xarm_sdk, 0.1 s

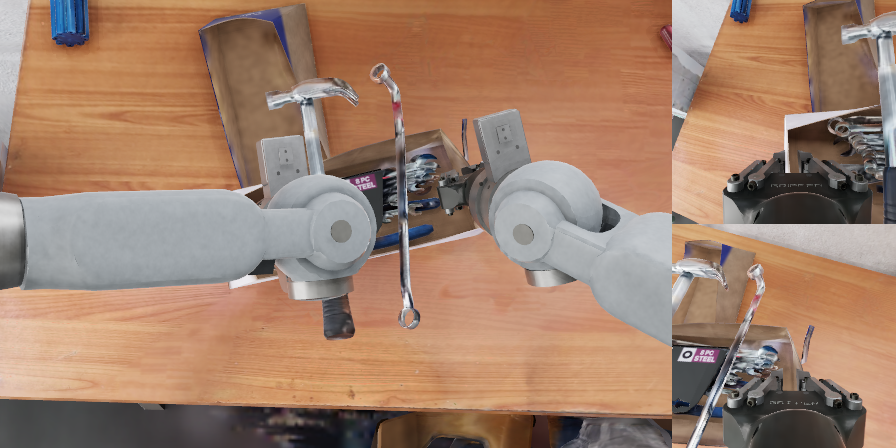R 564 -137 143, 49 15 -86, 31 -95 1, 16. L 490 115 140, 31 34 -89, 25 -93 -26, 15. Camera 113 -12 1240, 33 1 -94, 3 -100 0
right.set_servo_cartesian([563.6, -136.6, 142.6, 179.6, -30.7, 18.4])
right.set_gripper_position(134)
left.set_servo_cartesian([490.3, 114.6, 139.6, -163.4, -22.2, 8.8])
left.set_gripper_position(128)

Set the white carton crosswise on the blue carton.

right.set_servo_cartesian([582.9, -121.7, 142.0, 179.1, -30.1, 18.3])
right.set_gripper_position(85)
left.set_servo_cartesian([516.9, 132.7, 142.1, -164.0, -22.5, 8.1])
left.set_gripper_position(75)
